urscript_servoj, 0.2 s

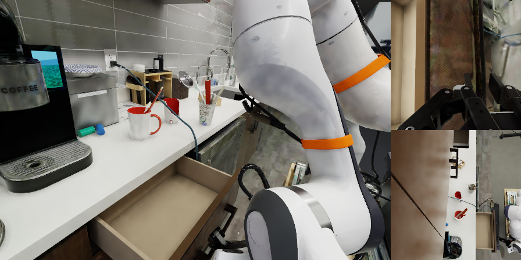R joints 34 41 44 -136 -75 101 60, 182 318 103, 59 -44 -67, -75 0 -66, 28. Camera 91 629 554, 47 -78 -40, -83 -55 9
servoj([0.5981, 0.7174, 0.7744, -2.3719, -1.3103, 1.7700, 1.0497])
rq_move(173)

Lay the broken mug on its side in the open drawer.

servoj([0.4692, 0.4963, 0.9409, -2.4611, -1.1884, 1.8294, 0.9175])
rq_move(151)
